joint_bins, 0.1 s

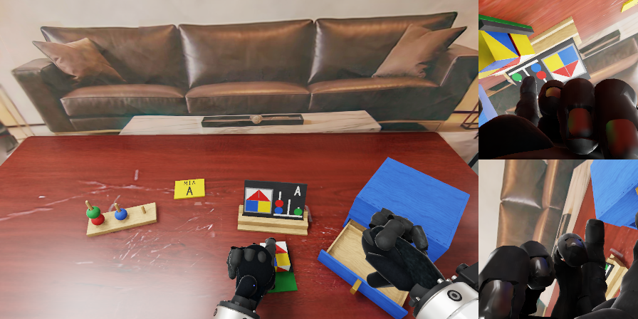R joints -70 -8 25 -131 -128 8 33, 409 -297 212, 54 -73 -43, -83 -54 -14, 30, tips -55 -135 167, -27 -169 162, -30 -151 102, -14 -149 95, -3 -130 70. L joints 93 -89 -51 -76 110 30 15, 450 -57 39, 54 -34 -77, 82 0 57, 57, tips -44 122 204, -24 183 197, -1 133 118, 2 131 100, 14 126 83. Camera 165 -9 616, 73 1 -68, 1 -100 0

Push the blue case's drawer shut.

127 118 126 132 129 120 131 81 128 128 128 128 128 128 128 128 128 128 128 128 128 128 128 131 132 128 117 130 127 122 164 128 128 128 128 128 128 128 128 128 128 128 128 128 128 128
